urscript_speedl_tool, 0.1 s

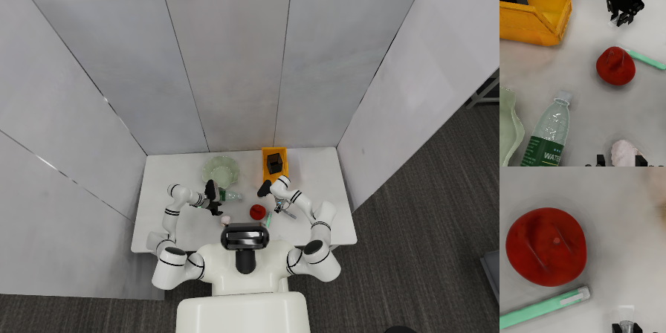R 148 1351 457, 8 100 1, 55 -6 84, 13. L -170 1267 429, 41 91 9, 21 0 -98, 37. Camera 1400, -1 88 47, 100 1 0

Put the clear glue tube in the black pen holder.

speedl(in_tool([0.083, 0.104, -0.142, -0.25, 0.61, 0.29]), a=5) # right
rq_move(255) # right
speedl(in_tool([0.000, 0.000, 0.000, 0.00, 0.00, 0.00]), a=5) # left
rq_move(99) # left
